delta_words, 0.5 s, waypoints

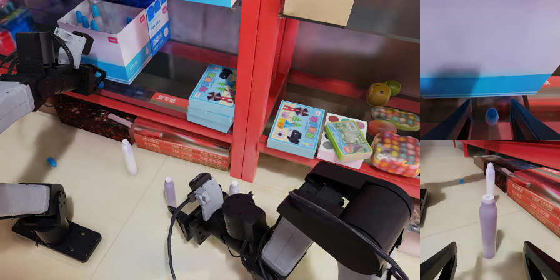R -54 651 419, -71 23 67, 68 -1 73, 69. L -285 525 708, 33 46 82, 93 0 -37, 41. Camera 736, 0 74 68, 100 0 0

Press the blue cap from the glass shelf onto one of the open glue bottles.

R left 35 down 6 away 33 tipaway 0 close 1 L down 31 tipaway 0 close 1
